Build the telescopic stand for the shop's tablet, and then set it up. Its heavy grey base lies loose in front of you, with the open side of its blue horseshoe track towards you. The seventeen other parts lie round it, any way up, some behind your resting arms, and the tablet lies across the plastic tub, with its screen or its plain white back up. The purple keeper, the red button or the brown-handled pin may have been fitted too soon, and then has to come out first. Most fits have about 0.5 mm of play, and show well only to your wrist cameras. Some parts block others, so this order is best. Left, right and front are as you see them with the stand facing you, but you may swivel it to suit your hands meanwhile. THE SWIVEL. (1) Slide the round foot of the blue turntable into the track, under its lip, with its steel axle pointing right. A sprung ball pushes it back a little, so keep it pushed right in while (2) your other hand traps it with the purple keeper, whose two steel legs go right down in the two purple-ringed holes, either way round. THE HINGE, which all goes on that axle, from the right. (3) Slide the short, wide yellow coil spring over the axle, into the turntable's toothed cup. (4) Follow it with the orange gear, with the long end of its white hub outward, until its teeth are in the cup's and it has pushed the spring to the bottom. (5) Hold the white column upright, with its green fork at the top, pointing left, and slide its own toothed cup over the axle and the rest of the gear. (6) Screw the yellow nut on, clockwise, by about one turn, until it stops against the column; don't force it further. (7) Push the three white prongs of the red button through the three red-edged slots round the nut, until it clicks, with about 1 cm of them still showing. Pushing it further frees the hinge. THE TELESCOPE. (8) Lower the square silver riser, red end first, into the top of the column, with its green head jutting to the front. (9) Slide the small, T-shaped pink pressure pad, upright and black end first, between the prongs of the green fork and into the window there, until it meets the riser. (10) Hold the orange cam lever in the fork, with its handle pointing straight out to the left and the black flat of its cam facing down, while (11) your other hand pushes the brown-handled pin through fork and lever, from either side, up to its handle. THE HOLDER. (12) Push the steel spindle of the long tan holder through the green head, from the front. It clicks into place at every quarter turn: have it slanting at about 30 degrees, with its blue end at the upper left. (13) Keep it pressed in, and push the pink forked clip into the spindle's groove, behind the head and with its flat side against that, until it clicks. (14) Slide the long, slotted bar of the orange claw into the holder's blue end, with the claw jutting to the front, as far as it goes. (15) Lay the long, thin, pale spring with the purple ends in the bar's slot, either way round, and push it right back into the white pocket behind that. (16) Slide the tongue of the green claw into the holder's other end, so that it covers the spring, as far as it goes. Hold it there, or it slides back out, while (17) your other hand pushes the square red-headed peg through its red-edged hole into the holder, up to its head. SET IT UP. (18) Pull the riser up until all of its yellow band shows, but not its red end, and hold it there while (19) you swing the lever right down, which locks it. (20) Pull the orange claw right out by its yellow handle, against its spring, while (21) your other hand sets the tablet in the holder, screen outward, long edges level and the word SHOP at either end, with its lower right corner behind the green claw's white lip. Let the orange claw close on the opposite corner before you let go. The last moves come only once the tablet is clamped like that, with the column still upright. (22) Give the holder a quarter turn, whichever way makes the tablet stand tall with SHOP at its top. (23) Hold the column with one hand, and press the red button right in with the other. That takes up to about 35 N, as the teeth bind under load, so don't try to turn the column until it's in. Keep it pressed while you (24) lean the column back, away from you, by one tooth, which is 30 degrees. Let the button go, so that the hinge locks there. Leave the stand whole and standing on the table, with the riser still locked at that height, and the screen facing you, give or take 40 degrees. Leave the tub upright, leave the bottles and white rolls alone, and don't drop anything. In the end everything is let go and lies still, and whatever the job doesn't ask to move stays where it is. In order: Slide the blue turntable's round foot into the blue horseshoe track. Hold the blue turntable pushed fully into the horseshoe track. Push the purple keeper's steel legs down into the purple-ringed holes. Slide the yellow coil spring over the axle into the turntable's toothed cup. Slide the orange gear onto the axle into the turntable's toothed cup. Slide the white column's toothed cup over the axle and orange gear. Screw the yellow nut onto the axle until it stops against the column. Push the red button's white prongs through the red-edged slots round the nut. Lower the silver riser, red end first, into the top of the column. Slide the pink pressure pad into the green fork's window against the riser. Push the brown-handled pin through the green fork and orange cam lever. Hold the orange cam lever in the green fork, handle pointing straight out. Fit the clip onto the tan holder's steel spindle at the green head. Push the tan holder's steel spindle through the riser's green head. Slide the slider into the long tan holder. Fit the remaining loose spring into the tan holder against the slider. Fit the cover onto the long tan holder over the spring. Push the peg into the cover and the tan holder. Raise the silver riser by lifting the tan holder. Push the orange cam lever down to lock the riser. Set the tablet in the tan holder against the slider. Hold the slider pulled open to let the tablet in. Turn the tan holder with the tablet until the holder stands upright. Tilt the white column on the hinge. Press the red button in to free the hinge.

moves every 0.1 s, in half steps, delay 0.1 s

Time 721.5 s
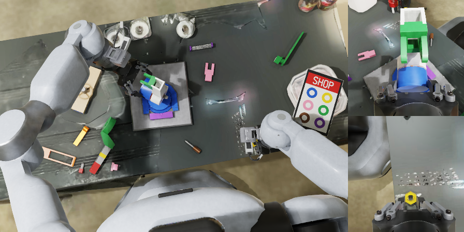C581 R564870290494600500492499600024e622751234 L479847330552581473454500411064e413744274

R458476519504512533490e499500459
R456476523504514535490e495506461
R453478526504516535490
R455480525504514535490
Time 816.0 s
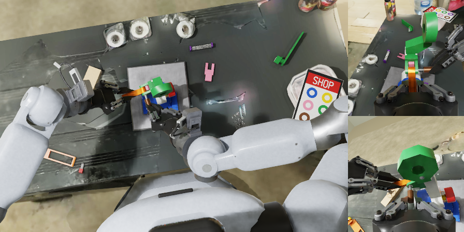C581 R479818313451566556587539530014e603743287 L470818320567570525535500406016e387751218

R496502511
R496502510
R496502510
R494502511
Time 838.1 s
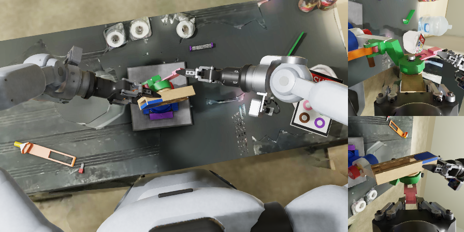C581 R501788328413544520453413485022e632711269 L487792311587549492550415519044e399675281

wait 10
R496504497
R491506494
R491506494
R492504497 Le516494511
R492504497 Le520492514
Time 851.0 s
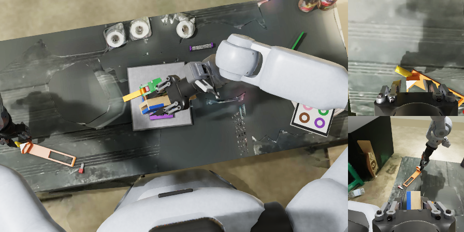C581 R480791304429566475465498594038e614722290 L376867288507597475597500526049e398713279

R494508511 L504516501
R498504512 L504512503
R502502513500504500462 L502506502502498500460
R504500515500504500462 L501502504502498500460
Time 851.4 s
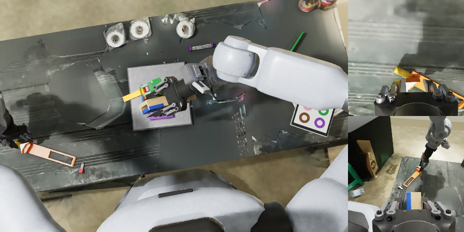C581 R479792304429566476466498594027e613723291 L376869288507597476596499526037e398715279

R504498511500504498473 L502502502500500500463
R504498511500502498474 L502500500500500500472
R504498511500502498473 L500500502500500500472
R504498511 L500500502500500500472
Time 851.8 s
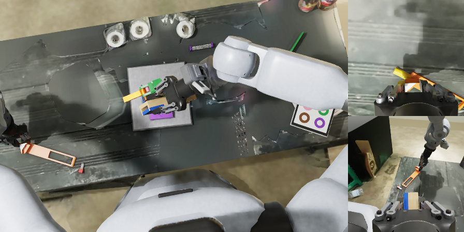C581 R479792304429566476466498594027e613723291 L376869288507597476596499527030e398715279

R504500511 L500500502
R504500511
R504498511
R504498511
R504498511
R504500511
R504500511
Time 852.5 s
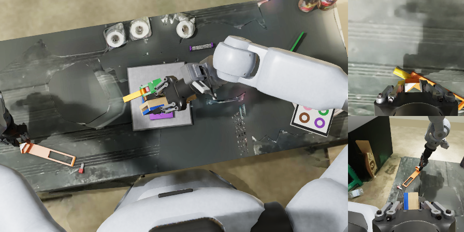C581 R479792304429566476466498594027e613723291 L376869288507597476596499527030e398715279

R503498509
R503498509
R503498509
R503498509
R503498509
R503500507
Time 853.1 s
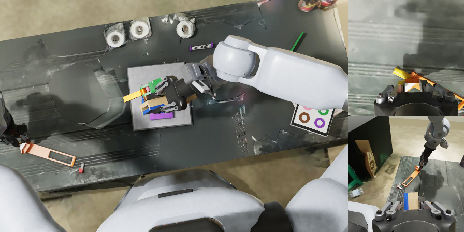C581 R479792304429566476466498594027e613723291 L376869288507597476596499527030e398715279

R503500507
R501500506
R501500506
R501500506
R501500504
R501500504
R501500504
R501500504
R501500504
R501500504
R495500507500510500490 L504472499505500495490
R486500510500520500490 L507442497510498491490
R483500505500524500490 L509426493517496483490
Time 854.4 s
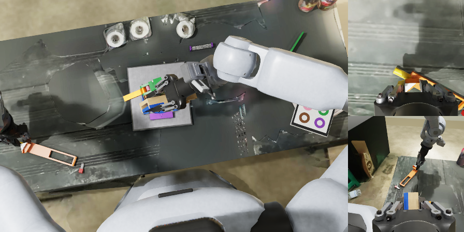C581 R478792306428566480471498596027e614723290 L377866288509597478596497527030e396711278

R483500505500526500490 L520430491523494473490
R483500505500526500490 L521432483523492471490
R483500507500524500490 L523432486525494472490
R485500507500524500490 L524430488527494470490
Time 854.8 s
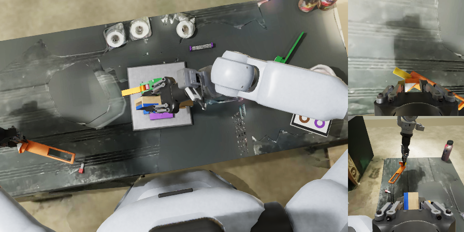C581 R474792308426567495492499600027e615726287 L381850287529596497592472527030e383695266

R482500509500526500490 L524430488527492470490e436458402
R482500509500526500490e495504503 L522430488527492470490e439468392
R484500509500524500490e493500507 L527428496527492470490
R486502510500524500490 L527428498527494470490
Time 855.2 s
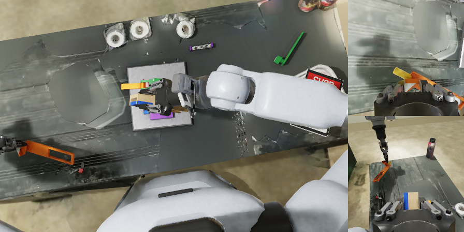C581 R471792310426566507509499600027e614729286 L385838285546587514584452524030e373688250

R484500509500524500490 L525430494527494470490e467496399
R486500512500524500490e485512507 L522434490527492470490e468506393
R486500512500524500490e483506515 L523430496529492471490
R486502512502524500490 L524428500529494471490
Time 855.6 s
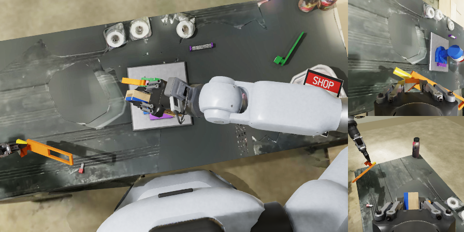C581 R468792314429567522529499596027e611732287 L391822283564569534568429514030e367688230

R488502512502524500490 L523430496529494471490
R493500505500514500490e487494518 L519432495527492472490e493518436
Re494470525 L519434493527492472490e496520442
L522432500529494473490
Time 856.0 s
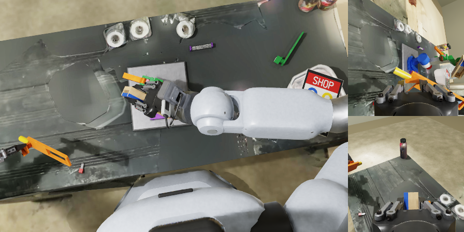C581 R467792316432566530539499592027e608733289 L396807282575545549551414501030e365690220

L522434500527494472490
L522434500525494472490
Re497470520 L525436496525494472490e499522492
Re496462524 L526436500527494474490e500522486
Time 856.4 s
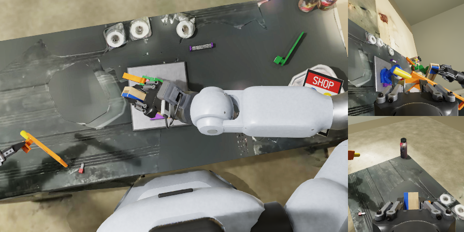C581 R467792316432566530540499592027e608730292 L401793283579518558532407485030e365694216

L526434504528494476490
L518460503516496487490
L517458509514494511490
Re495476515 L524444512517492529490
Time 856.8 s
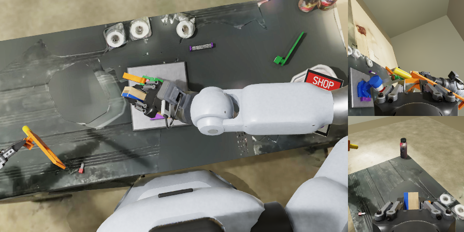C581 R467792316432566530539498592027e608726294 L404785283579505562526407475030e365697208

Re495472517 L530420523523488530490
L537416531524490528490
L539420535525492531490
L538424537525492533490
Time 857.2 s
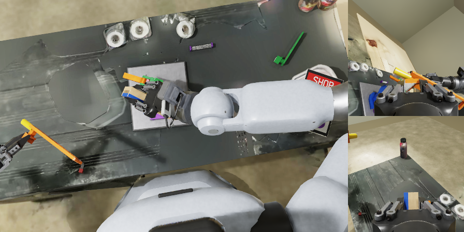C581 R467792316432566530539498592027e607723296 L410773287570517569552422466030e372691179

Re496482511 L540428541523492532490
Re494478513 L541432544523492532490
L541436546523492532490
L541440546521494532490
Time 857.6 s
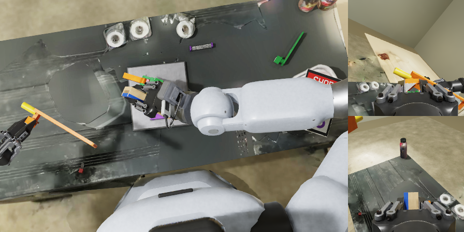C581 R467792316432566530539498592027e606721298 L416762296560523577572443461030e379691166

L540446551521494532490
L537452557523492532490
Re496482510 L534464561523492532490
Re494480511 L532476564521494532490e475498538
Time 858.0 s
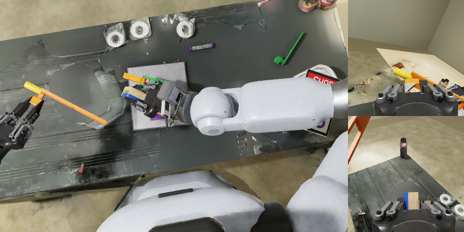C581 R467792316432566530539498592027e606720298 L420755305550525583584465460030e380691165

L525494565519494532490e464498559
L520508560517494531490
L514508535511498518490
L518510527508500512490
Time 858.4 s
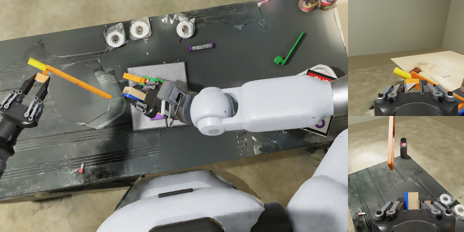C581 R467792316432566530539498592027e606718299 L424755319540525588592491461030e373692176

L511514532508496514490
Re497486508 L515514531506498511490
Re497486508 L511508516505498505490
L511508504
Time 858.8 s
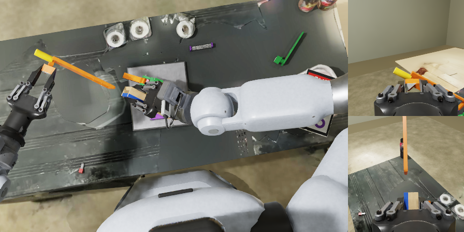C581 R467792316432566530539498592027e605717300 L425757324536524590593499463030e370692183

L515512496500500502490
L519510497
L519508497
L517508495
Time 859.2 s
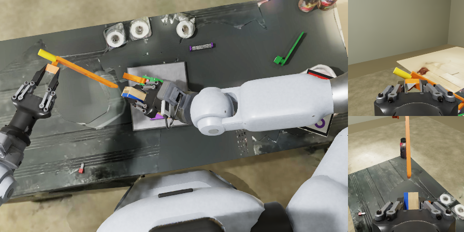C581 R467792316432566530539498592027e605716300 L427759324535524591593501464030e369692186

L517506495502500500490
L517506497
Re497488506 L515504496
Re497488506 L509500497
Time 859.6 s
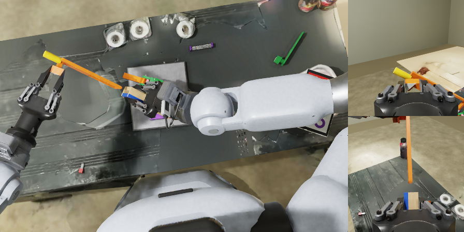C581 R467792316432566530539498592027e605716300 L429761324535524591593502464030e368692189

L504498499
L504496499
L504498499
L504498499
L504498499
L502496498
L502496498
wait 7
L506506499500502498490
L513514496500504498490
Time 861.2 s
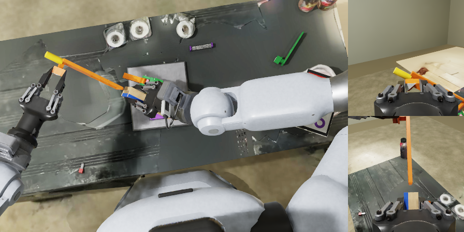C581 R467792315432566530539498592027e605715301 L430761323535523591593501463030e368692189

L513518496
L509514495
L507508497
L507506497
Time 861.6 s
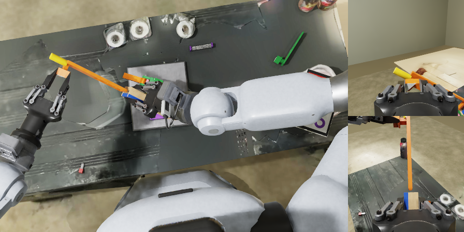C581 R467792315432566530539498592027e605715301 L432763323537523590593501462030e368693191

L509506497
L509508497
L509508495
L509510495
